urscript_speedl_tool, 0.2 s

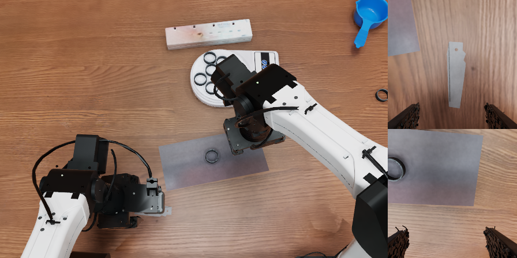R 108 789 245, 3 100 -3, 96 -2 28, 54. L -131 830 120, 39 92 1, 2 1 -100, 50. Camera 901, -1 94 33, 100 1 0

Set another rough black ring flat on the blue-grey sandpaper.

speedl(in_tool([-0.020, 0.064, -0.037, 0.01, 0.01, 0.00]), a=5) # right
rq_move(98) # right
speedl(in_tool([0.000, 0.000, 0.000, 0.00, 0.00, 0.00]), a=5) # left
rq_move(112) # left
